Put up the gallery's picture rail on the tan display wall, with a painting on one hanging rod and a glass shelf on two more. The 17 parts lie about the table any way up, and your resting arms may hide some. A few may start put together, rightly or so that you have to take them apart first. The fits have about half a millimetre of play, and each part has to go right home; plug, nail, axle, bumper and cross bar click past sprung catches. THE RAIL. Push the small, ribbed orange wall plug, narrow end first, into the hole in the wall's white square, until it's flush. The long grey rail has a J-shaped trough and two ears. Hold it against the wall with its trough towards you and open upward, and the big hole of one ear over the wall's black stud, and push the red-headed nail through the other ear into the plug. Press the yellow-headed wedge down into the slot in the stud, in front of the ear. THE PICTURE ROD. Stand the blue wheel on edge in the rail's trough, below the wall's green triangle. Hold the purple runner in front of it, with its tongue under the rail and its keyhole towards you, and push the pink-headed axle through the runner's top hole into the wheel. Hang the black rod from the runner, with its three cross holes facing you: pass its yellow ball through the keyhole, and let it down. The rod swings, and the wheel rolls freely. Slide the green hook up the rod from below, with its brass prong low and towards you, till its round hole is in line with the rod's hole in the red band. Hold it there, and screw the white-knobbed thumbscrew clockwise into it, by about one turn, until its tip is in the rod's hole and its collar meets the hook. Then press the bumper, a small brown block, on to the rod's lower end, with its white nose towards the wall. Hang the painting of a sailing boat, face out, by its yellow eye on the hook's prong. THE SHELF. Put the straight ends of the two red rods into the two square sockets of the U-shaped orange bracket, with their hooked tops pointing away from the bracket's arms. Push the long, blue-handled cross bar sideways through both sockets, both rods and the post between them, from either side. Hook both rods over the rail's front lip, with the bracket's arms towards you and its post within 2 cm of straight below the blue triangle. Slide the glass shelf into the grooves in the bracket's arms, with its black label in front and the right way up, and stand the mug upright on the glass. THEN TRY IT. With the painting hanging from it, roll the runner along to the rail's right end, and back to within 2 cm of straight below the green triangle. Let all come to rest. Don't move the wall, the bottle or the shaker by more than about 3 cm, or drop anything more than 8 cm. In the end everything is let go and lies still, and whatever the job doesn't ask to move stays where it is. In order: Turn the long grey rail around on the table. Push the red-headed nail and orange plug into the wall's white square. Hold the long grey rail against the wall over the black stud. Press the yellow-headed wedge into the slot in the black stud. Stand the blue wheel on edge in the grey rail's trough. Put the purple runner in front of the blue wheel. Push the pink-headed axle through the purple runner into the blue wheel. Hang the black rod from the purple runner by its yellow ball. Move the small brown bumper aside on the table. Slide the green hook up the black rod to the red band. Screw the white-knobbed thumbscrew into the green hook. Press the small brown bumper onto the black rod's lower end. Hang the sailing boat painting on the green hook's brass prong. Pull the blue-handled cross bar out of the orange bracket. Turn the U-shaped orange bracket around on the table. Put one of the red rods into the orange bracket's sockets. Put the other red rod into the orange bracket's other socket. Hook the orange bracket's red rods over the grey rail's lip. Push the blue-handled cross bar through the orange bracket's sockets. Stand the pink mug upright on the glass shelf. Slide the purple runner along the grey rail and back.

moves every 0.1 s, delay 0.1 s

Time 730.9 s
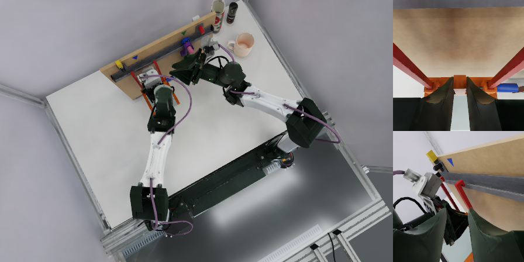C583 R482664327407479529517547587030 L457694327457533584589500546016

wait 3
L500499502
L499499503500499500490
L498498505
L497499505
L496499505
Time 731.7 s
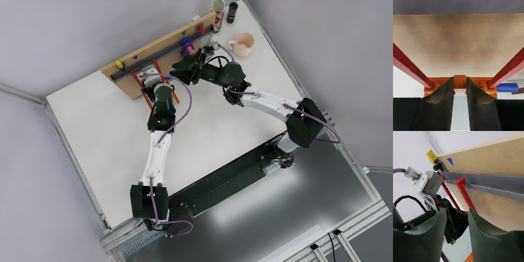C583 R482665327407479529517547587030 L457694328456533584589500546016

L496500505500498500490
L496500505
L497501505
L498501504
L497501503
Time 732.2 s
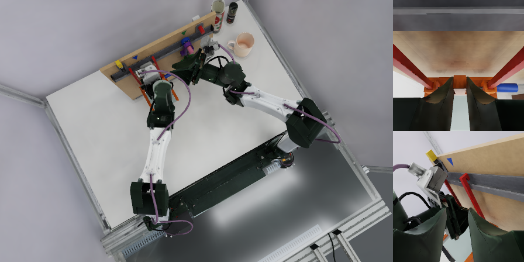C583 R482665327407479529517547587030 L455694330455533583588500548016

L498502502
L499503501
L500505500
L500506500
L502506499
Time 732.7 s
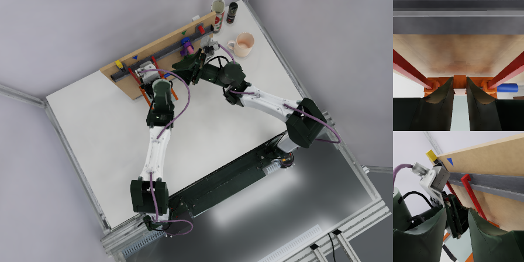C583 R482665327407479529517547587030 L455694331455533583588500548016

L503508499
L503509499
L503510498
L503510498
L503509498
L503510497
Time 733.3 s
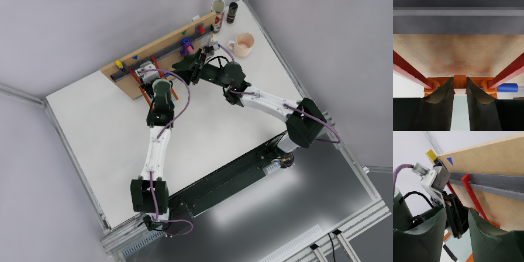C583 R482665327407480529517547587030 L455694331455533583588500548016

L503510497
L503510497
L503505499
L503501500
L503499501
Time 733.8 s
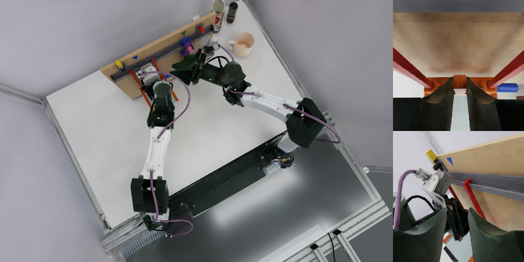C583 R482665327407480529517547587030 L455697330454533583587500549016

L502500500
hold
hold
R511503497 L499501500501501501490
R522505495500501499500 L497500500502502502490
R533508498501502498500 L497500500503502503518
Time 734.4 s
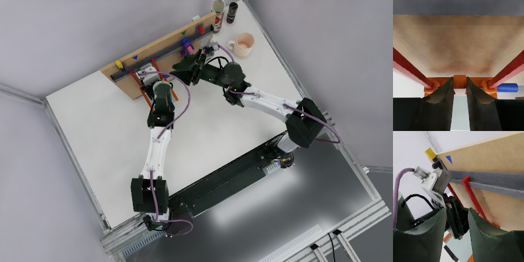C583 R483670326406484529518549585030 L455697331454531583587499549016

R540495503503504500500 L497499501503503504518
R541488513506507499500 L498499500502503503517
R538492519507508496500 L498503497498503503500
R527495517506506495500 L499506495496502503500
R522505522505507492500 L502506490494503503500
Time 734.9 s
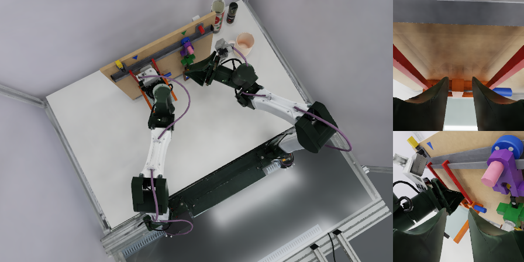C583 R497673332408488538528547584030 L455695332454523586588495548033

R519511527504508489500 L505507485493503503500
R518512529504509488500 L507506481493503502500
R521512534504510487500 L509500477494502502500
R522510537504510486500 L512494474495502502500
R521506538505510487500 L512494473495502502500
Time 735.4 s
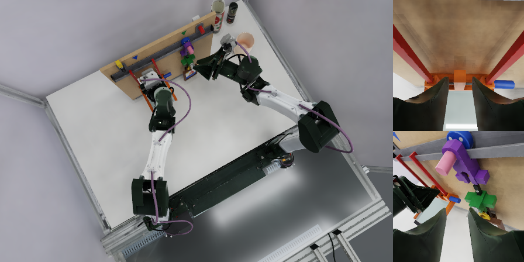C583 R503681339411500545540543581030 L456696329455525586588497547033

R524508539505511486500 L512498470495501502500
R526513539503511484500 L512502467494501502500
R526516537502510484500 L512505467494501502500
R529515537502510483500 L513505466495501501500
R532515536502510483500 L513505466495500501500
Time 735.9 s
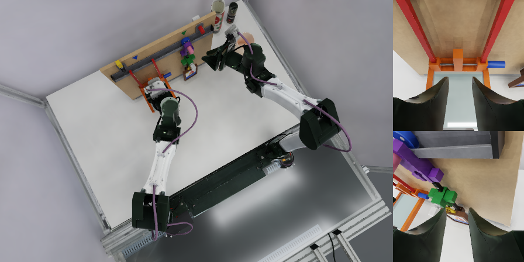C583 R513687352417514554556535575030 L461693320456524586589498546033

R532514533502509483500 L512506467495500500500
R535514532502509483500 L513507467496500500473
R537514531501508483500 L512510466495500500473
R537513529501508483500 L511512465495499501482
R539513527500507483500 L510513468495499501500
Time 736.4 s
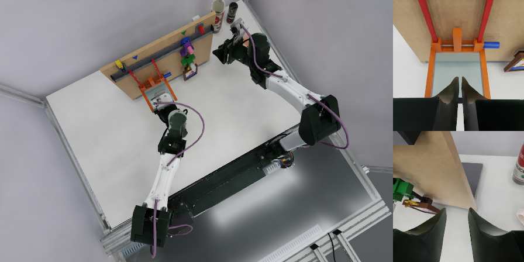C583 R527695363429532563570524567030 L468693308456524587589498545002

R540513524499507482500 L509514471495499501500
R540512522499506482500 L507516473495499501500
R541513521498505482500 L505519477495499501500
R539513519498504483500 L503521480495500501500
R536512517498504484500 L501520484495500501500
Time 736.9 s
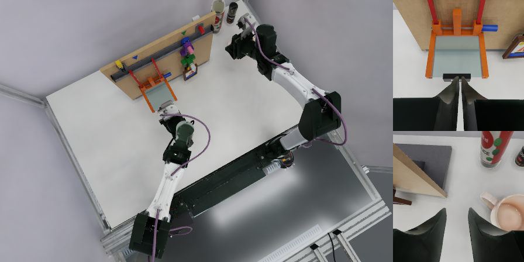C583 R541702370441547566578513561030 L472697301456524586589497546002

R526507512499502488500 L500517487495500501500
R520505510500501490500 L500515490495500501500
R516503511501501492500 L500516492495500501500
R515501512501501493500 L499519492495500502500
R515500513502502494500 L498522492494500502500
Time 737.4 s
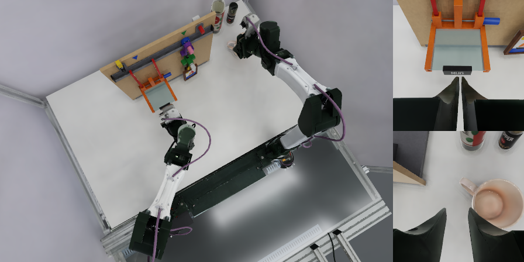C583 R549708371448556565581507559030 L473699299456523586588496546002

R513497512502501494500 L499523492493501502500
R509496512503501495500 L499524493493501502500
R506497512503501496500 L499526493492501502500
R505498513503501497500 L499528493492501503500
R505499513503501497500 L499529493491501503500
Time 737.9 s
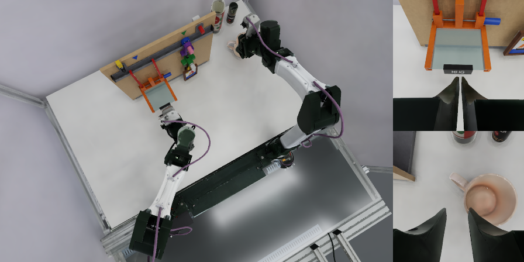C583 R552711373452560564582504557030 L472700299455522587588494547002

R504496513503500498500 L499528493491501503500
R504491512504500498500 L499524493491501503500
R503488512505500499500 L499522493491501503500
R502488510504500499500 L499522493491501503500
R502488510504500499500 L499522493491501503500
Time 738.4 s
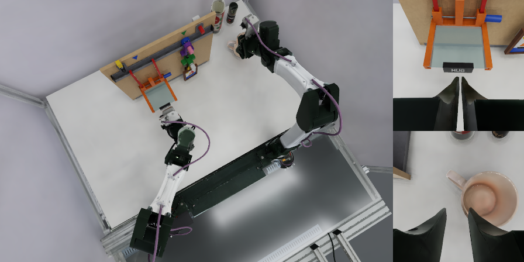C583 R553713373453561564582503557030 L472701299455522587588494547002

R502488510504500499500 L499522493491501503500
R502490509504501500500 L499521493491501503500
R502495505 L500516494492501502500
R501499502 L500510496494501502500
L500506498497501501500
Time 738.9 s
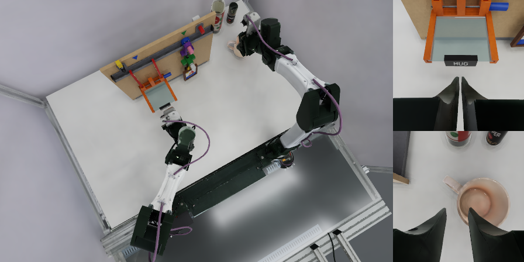C583 R553711376454559566582501557030 L472706297455526585588499547002

L501502499
hold
hold
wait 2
R499502501500498500500 L499500503
R500504501 L497500506
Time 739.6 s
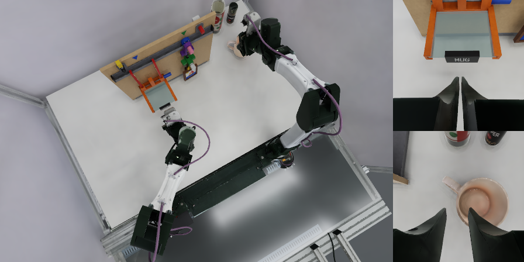C583 R553711376454559566582501557030 L472707297455527585588500547003

R499508502500496500500 L495500509
R499509502501496500500 L495499512
R497510503501495501500 L492495514
R495512502501495501500 L491491517503499500500
R494514502500495501500 L492486518505499499500
